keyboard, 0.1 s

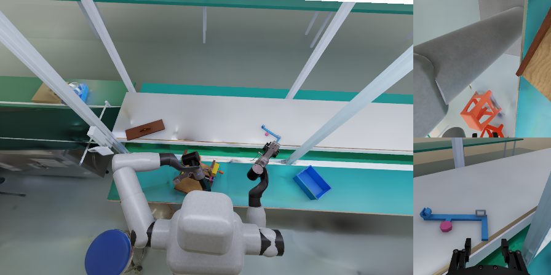R 423 940 466, 63 26 73, 76 0 -65, 47. L 35 1007 187, 38 70 -60, 12 61 79, 24. Camera 1196, 1 87 49, 100 -2 0

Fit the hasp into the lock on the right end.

R> d1 x1
